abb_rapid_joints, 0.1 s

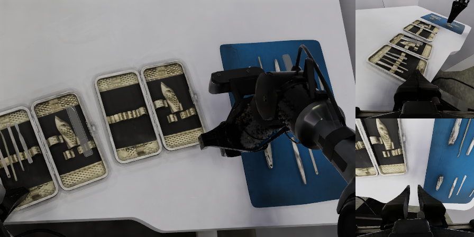R joints -1 91 -40 -2 44 -7, 238 -298 55, -1 0 -100, 18 -98 -1, 19. L joints -66 113 -14 -16 -59 -6, 171 29 18, 49 -63 -60, -73 -68 11, 0. Camera 2 -13 851, 32 -23 -92, -6 -97 22
T_ROB_R: MoveAbsJ [-1.1,91.4,-40.5,-1.8,44.3,-7.3], vmax, fine, tool0;
T_ROB_R: g_MoveTo 18.9;
T_ROB_L: MoveAbsJ [-66.4,112.8,-13.8,-16.1,-58.9,-5.9], vmax, fine, tool0;
T_ROB_L: g_MoveTo 0.0;

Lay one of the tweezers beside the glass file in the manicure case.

T_ROB_R: MoveAbsJ [-11.5,90.6,-40.5,-2.3,44.2,-17.0], vmax, fine, tool0;
T_ROB_R: g_MoveTo 19.1;
T_ROB_L: MoveAbsJ [-66.3,113.2,-13.8,-16.3,-56.9,-6.0], vmax, fine, tool0;
